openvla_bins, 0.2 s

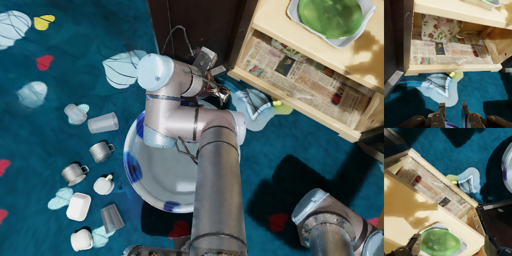R 463 -111 523, -10 -23 97, -99 15 -7, 87. L 93 -114 783, 56 1 83, 69 55 -47, 25. Camera 1101, 0 -25 -97

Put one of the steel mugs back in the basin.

128 128 128 128 128 128 255 87 144 136 143 124 174 76
